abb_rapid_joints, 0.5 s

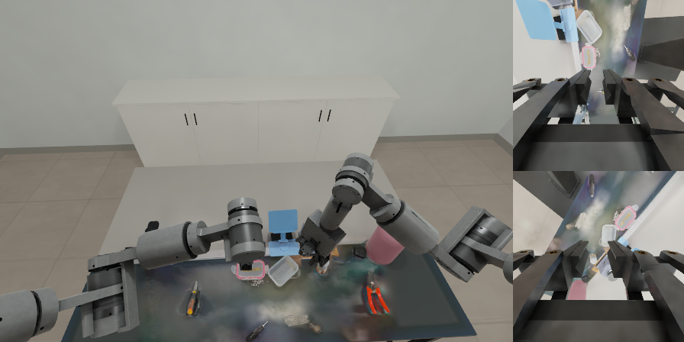R joints 136 -82 -121 -93 38 114 -70, 445 -158 400, 8 7 -99, 76 64 11, 28. L joints 45 111 -35 -76 -19 106 8, 443 31 392, 17 1 -99, -99 -1 -17, 18. Torso joints 352. Base. Camera 107 1 1120, 70 0 -71, 0 -100 0
T_ROB_R: MoveAbsJ [136.2,-81.6,-121.1,-93.3,37.7,114.0,-70.0], vmax, fine, tool0;
T_ROB_R: g_MoveTo 28.4;
T_ROB_L: MoveAbsJ [45.2,110.8,-35.2,-75.8,-19.3,106.4,7.7], vmax, fine, tool0;
T_ROB_L: g_MoveTo 17.9;
Set_torso [352.0];
Set_base [0.0,0.0,0.0];

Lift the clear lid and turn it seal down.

T_ROB_R: g_MoveTo 30.1;
T_ROB_L: g_MoveTo 18.2;
Set_base [13.1,3.8,0.0];
